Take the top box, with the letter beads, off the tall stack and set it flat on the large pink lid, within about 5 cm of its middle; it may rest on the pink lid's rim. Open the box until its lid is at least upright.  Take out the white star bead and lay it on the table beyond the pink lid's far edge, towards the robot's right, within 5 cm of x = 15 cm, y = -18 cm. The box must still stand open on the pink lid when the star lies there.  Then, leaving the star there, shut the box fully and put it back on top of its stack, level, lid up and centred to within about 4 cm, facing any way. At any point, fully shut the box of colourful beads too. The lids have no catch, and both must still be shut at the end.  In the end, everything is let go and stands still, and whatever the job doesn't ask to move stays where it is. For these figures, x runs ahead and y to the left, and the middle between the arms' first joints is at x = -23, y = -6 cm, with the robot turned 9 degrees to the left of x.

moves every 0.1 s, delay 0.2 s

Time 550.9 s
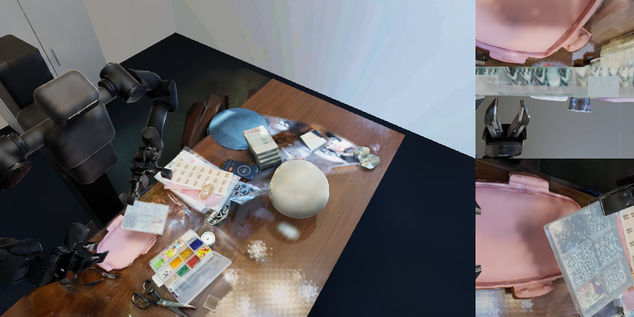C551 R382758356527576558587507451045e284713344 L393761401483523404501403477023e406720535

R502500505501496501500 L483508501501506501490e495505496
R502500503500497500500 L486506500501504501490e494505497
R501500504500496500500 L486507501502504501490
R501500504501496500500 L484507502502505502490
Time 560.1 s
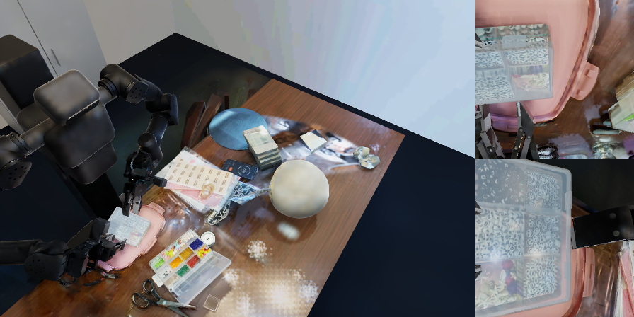C551 R386781375520572567593507465045e291721346 L393769396484565426473425440056e407730522

R499501502 L501491503
R497496497 L501510506
R496491491 L501525506
R495485480498499501477 L496521495
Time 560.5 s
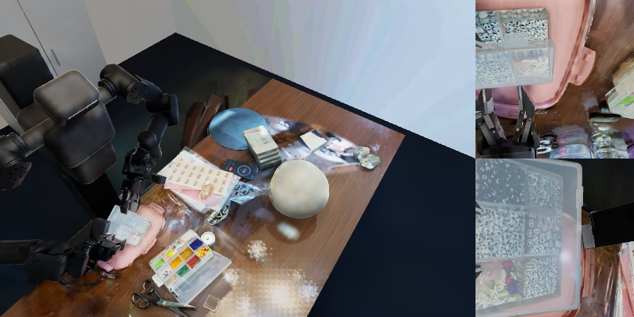C551 R385780375520571568593507465045e291721346 L393766396484563424474423442056e407731522

R494482474496499501477 L491510484e487515483
R495482471495500501485 L493487480e489514481
R495483473496500502500 L497472484
R496488481497499501500 L500473488
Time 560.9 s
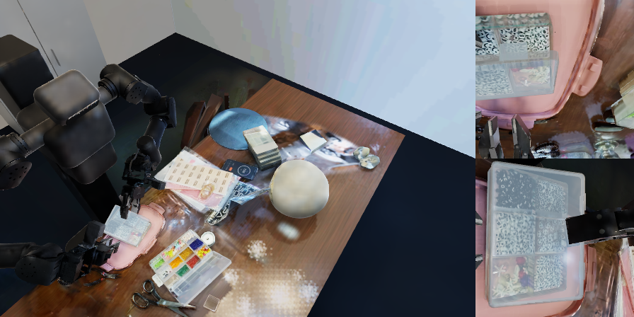C551 R383774366518574565593508465023e290717342 L391771392483564425474424440056e405733519

R497488481496499501500 L498475484
R497486478496499501500 L495474480
R499488481496500500500 L495477482
R498490481496500501500 L493482479
